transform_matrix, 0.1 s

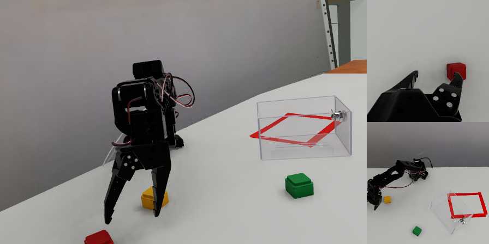R 166 -263 43, 14 -22 -97, -50 -86 12, 55. Camera 458 -522 270, -59 75 -28, 80 58 -14
matrix: 0.852 -0.503 0.142 0.166 -0.469 -0.856 -0.217 -0.263 0.231 0.118 -0.966 0.043; gripper: 0.055

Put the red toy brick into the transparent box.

matrix: 0.860 -0.495 0.128 0.142 -0.457 -0.856 -0.241 -0.282 0.228 0.149 -0.962 0.045; gripper: 0.054
